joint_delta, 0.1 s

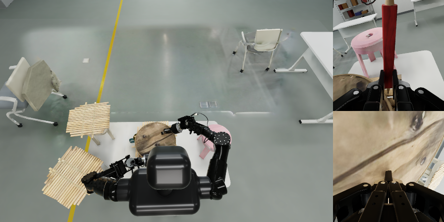R joints 81 -22 -4 65 -41 41 2, 412 4 286, 5 72 -69, -30 67 68, 0. L joints -18 33 -34 -117 -20 5 21, 220 -30 312, 17 -96 -22, -96 -11 -26, 13. Camera -95 5 1431, 52 -3 -85, -2 -100 2

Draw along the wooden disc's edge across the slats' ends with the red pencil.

R500502495500499501492500 L455450504521496564499487
